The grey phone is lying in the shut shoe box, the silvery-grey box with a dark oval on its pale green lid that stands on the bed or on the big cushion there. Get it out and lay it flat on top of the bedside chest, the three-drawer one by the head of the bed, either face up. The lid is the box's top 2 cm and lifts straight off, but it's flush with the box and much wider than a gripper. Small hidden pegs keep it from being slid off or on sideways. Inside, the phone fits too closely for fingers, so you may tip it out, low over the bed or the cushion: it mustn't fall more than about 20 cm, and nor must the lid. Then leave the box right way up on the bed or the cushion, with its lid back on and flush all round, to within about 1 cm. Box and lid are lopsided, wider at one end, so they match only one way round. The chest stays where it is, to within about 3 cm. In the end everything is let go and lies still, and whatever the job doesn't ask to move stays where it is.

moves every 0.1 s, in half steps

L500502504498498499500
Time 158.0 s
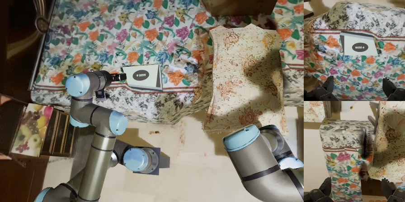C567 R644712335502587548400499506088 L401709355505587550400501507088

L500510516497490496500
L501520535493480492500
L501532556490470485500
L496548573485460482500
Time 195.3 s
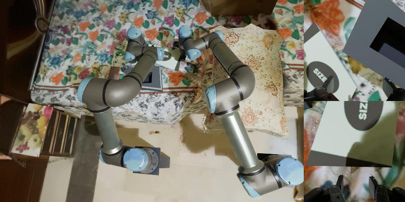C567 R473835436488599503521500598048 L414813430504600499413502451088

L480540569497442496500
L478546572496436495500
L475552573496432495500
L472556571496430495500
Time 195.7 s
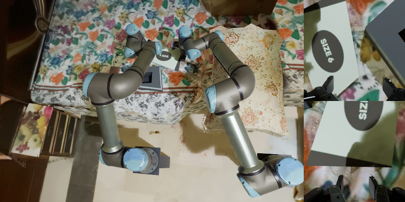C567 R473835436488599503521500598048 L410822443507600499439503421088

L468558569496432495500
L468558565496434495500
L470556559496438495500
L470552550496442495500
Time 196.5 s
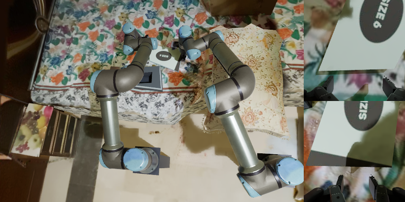C567 R473835436488599503521500598048 L401839461512599500501500400088

L493508505500490500500
L496502503
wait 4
R496508500 L503506502
R494518499 L505514503
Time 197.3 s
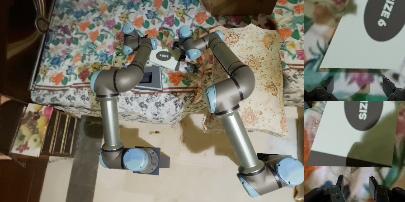C567 R472835436488599503521500598048 L401840462512599500504500400088

R490526497500502500500 L507518504
R491528495 L509518505
R490528497 L510518503
R491530500 L511518501
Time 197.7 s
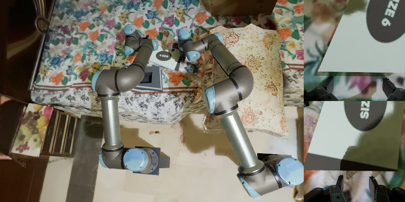C567 R471840436488599503522500598048 L402843462512599500504500400088

R486520504 L514512496
R485510506 L516506493
R485504503 L517502491
R486506501 L516496495
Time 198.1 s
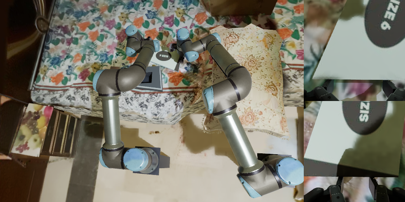C567 R469841437488599503522500598048 L404845461512599500504500400088

R490504501 L512494500
R491504500 L512494500
R492502498 L512492500
R493500496 L512492500
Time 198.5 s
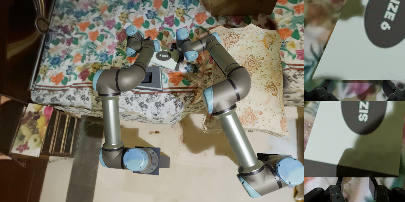C567 R469841437489599503522500597048 L404845461511599500504500400088

R492492498 L512484500
R492484498 L512478500
R492444498 L512440500
R492408498 L510408499
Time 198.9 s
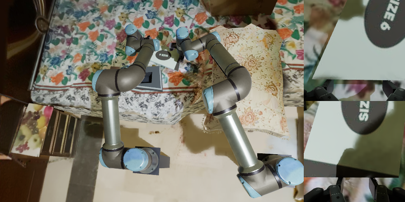C567 R469837437489599502522500597049 L404840461511599500504500400088

R491384500 L510382499
R491384500 L509384500
R491424500 L511424501
R491462500 L511464501
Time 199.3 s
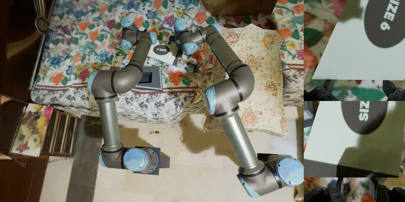C567 R469820437489599502522500597048 L404823461511599500504500400088

R491494500 L509494500
R491496500 L510494499
R491496500 L510494499
R492496498 L510494499
R490496497 L510494499
R490496497 L510494499
R491496500 L510494499
R491496500 L510494499
R471474482499496502500 L490474474499498497500
R453454465499492502500 L470452447499494497500
R439436450501490503500 L454436426501490498500
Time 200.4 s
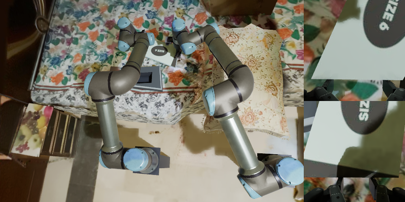C567 R465816434489599501520501598048 L400819455511599500507499400088

R440432452503488502500 L453436428501490498500
R439436450501488503500 L452438425501490498500
R439436450501486503500 L451436427499490497500
R439436450501488503500 L454436426501490498500
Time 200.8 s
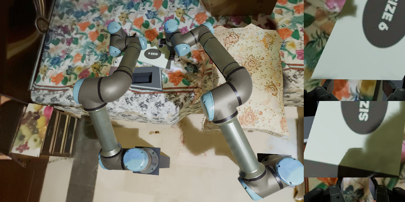C567 R457807426489599501514501599048 L391809444511599501513500401088

R439434450502488501500 L453438428501490498500
R449460460500490500500 L465462444501492498500
R461482471501492503500 L480486461
R472502480501494503500 L491504475499496497500
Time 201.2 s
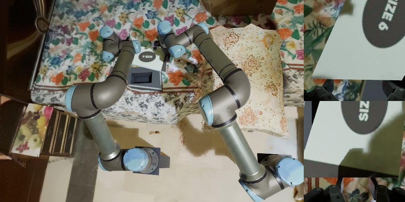C567 R450800419489599500509501600048 L382803433511599502518500402088

R471506479501494503500 L490504474
R470502481502494501500 L490504474501496498500
R471504479501494503500 L490504474
R471506479 L490504474501496498500
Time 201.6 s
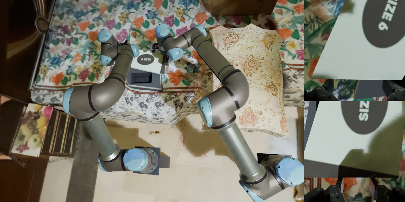C567 R446802416489599500506501600048 L379804428511599503521500402088

R471506479501494503500 L489504475
R475500484 L495502481
R477506485 L496506482501498498500
R477510485501496503500 L496512482
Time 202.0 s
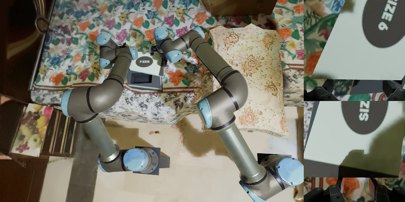C567 R444803414489599500504500600048 L376806425511599503522500403088

R475516484 L493518480499496497500
R474520481499494502500 L493518480
R474520481 L493518480499496497500
R474524481 L494520478
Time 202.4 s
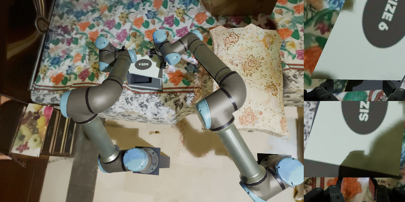C567 R441806412488599500502500600048 L373810421512599503525500403088

R479516484 L499512486
R479518484499496502500 L497512485500498500500
R478518483 L497514485
R474520481501494503500 L491518479
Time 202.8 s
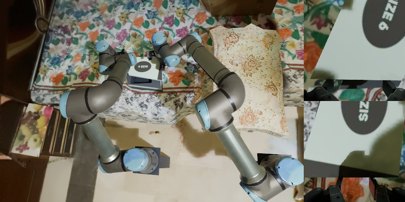C567 R440809410489599499501501600048 L371813418511599503526500403088

R474522481 L493516480501498498500
R476522482 L493516480
R477518485500496500500 L495514484501496498500
R479518484 L497512485
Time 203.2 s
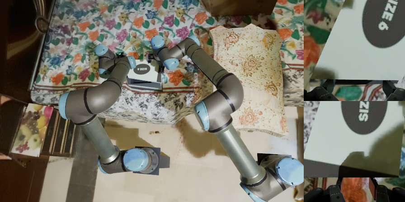C567 R437813408489599500499500600048 L369816415511599503528500404088

R480516487 L498510487
R480514487501496503500 L500510488
R480514487 L499508490
R482512488 L500510488499498497500
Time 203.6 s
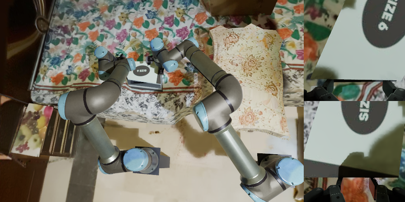C567 R436815407489599500498500600048 L367818413511599503528500404088

R482508488 L501510489
R484508488499496502500 L503510490
R484510487 L502508492
R484508488 L502506492
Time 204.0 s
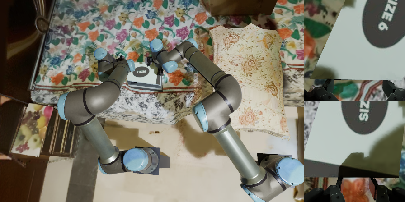C567 R434817405489599500497500600048 L366820411511599503529500404088

R484508488 L504506493
R485508489 L504506493
R484506491 L505506496501498498500
R485506489 L506506494
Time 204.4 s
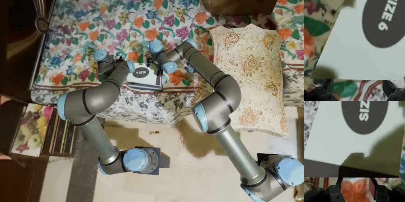C567 R434818405489599499497500600048 L365821410511599504530500405088

R487506490 L505506496
R485504489 L505504496
R484502491 L505504496
R486504492 L505504496
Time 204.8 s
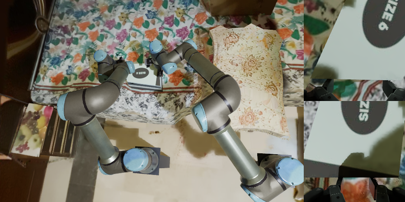C567 R433818404489599499496500600048 L365821410511599504531500405088

R486504492499498502500 L505504496
R487504490 L505504496
R487504490 L505504496
R487506490 L505504496
